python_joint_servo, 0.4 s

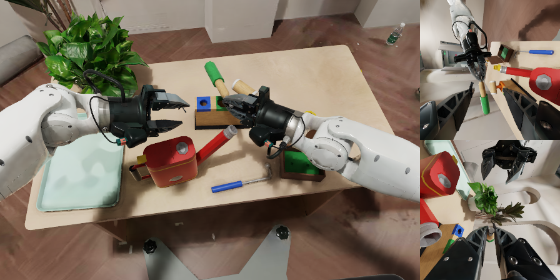R joints -34 -30 13 -109 -13 -3 -1, 496 -20 273, 60 78 -18, 25 3 97, 9. L joints 4 -23 8 -95 9 -47 -12, 458 101 292, 21 -89 -42, -19 38 -91, 54. Camera 93 63 817, 48 -4 -88, -8 -100 0
right.servo_j([-0.596, -0.526, 0.219, -1.909, -0.231, -0.053, -0.022])
right.gripper.move(0.009)
left.servo_j([0.066, -0.405, 0.139, -1.656, 0.153, -0.821, -0.203])
left.gripper.move(0.054)

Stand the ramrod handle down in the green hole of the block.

right.servo_j([-0.446, -0.680, 0.345, -1.683, 0.244, 0.000, 0.461])
right.gripper.move(0.000)
left.servo_j([0.037, -0.229, 0.227, -1.791, -0.273, -0.589, -0.493])
left.gripper.move(0.053)
